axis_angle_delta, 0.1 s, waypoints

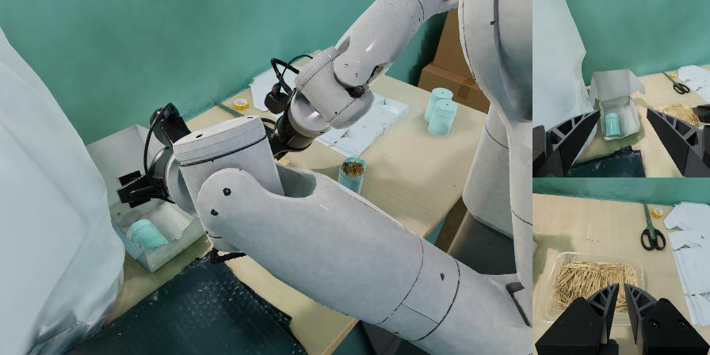R 381 47 80, 53 -13 -83, -6 -99 12, 10. L 365 313 222, 80 -21 -57, -26 -97 0, 80. Camera -36 539 616, 49 -54 -68, -74 -68 0

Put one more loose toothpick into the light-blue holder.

right position: 0.1 -0.2 -0.6; rotation: -0.64 -0.51 0.57 1.1; gripper: 0.8
